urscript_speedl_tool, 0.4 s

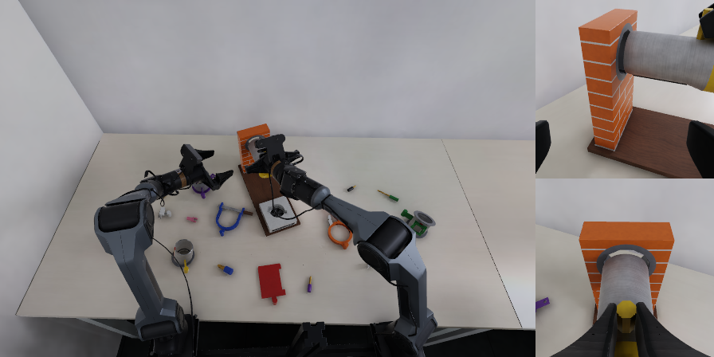R -10 720 590, -32 49 81, 93 1 36, 13. L -157 771 592, 73 29 62, 64 1 -77, 98. Camera 929, 0 82 57, 100 0 0

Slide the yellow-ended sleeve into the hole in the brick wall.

speedl(in_tool([0.002, -0.002, 0.001, 0.00, 0.01, 0.00]), a=5) # right
rq_move(254) # right
speedl(in_tool([0.000, 0.000, 0.000, 0.00, 0.00, 0.00]), a=5) # left
rq_move(0) # left
